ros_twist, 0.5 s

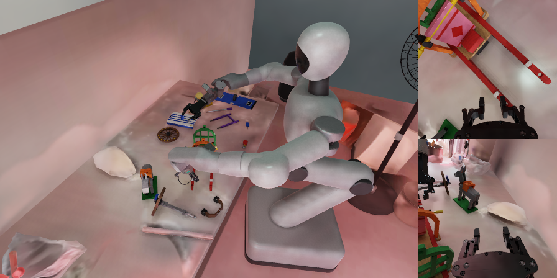R 583 -101 208, 57 80 -18, 79 -48 37, 41. L 518 197 91, -2 -48 -88, -75 59 -30, 28. Camera 349 975 1016, 8 -74 -66, -99 -11 0

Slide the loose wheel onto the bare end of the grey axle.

right_twist: {linear: {x: 0.054, y: -0.048, z: -0.068}, angular: {x: 0.05, y: 0.24, z: -0.33}}
right_gripper: {position: 0.040}
left_twist: {linear: {x: 0.019, y: 0.054, z: 0.001}, angular: {x: 0.19, y: -0.22, z: -0.32}}
left_gripper: {position: 0.027}
